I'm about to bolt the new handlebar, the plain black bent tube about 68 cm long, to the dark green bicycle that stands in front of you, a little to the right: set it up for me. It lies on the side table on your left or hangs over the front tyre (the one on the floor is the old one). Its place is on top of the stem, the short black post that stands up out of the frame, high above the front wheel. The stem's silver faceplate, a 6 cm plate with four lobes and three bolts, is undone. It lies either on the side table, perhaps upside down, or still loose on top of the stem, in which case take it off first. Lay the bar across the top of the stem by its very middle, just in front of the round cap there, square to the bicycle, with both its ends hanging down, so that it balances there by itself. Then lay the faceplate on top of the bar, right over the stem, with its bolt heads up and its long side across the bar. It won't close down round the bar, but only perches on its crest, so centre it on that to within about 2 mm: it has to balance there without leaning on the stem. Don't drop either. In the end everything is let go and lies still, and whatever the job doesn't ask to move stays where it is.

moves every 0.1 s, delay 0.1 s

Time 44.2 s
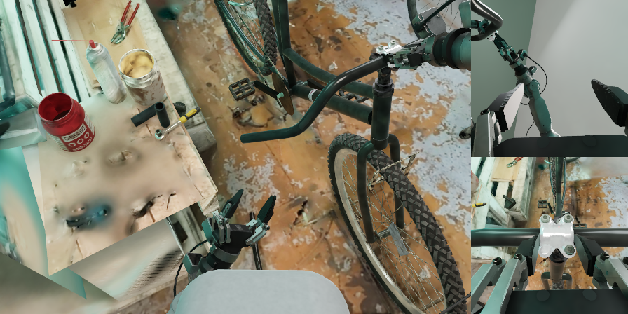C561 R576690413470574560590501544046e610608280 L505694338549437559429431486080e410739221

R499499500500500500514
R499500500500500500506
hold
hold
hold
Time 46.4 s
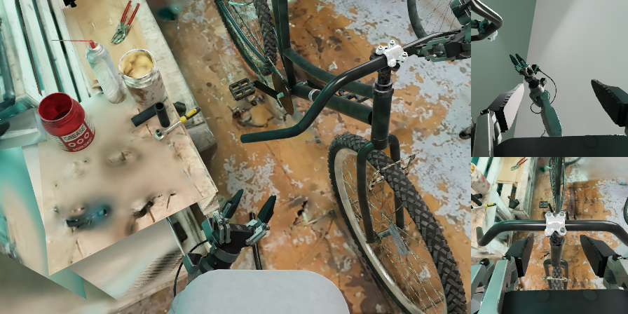C561 R583668399470574560590500544061e602596264 L505694338549437559429431486080e410739221

hold
hold
hold
hold
hold
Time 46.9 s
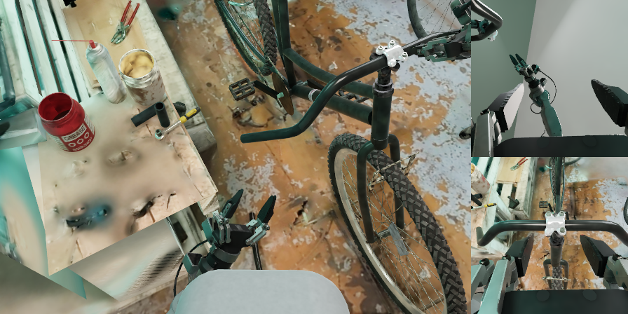C561 R583668399470574560590500544061e602596264 L505694338549437559429431486080e410739221

hold
hold
hold
hold
hold
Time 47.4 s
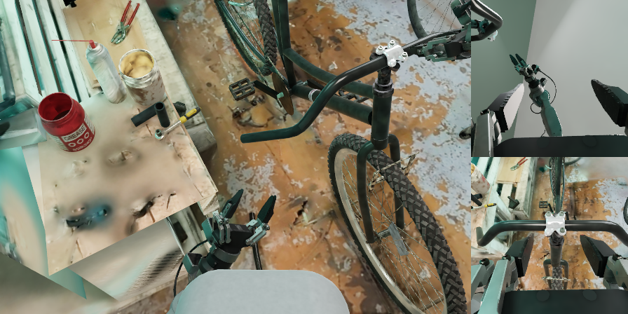C561 R583668399470574560590500544061e602596264 L505694338549437559429431486080e410739221

done
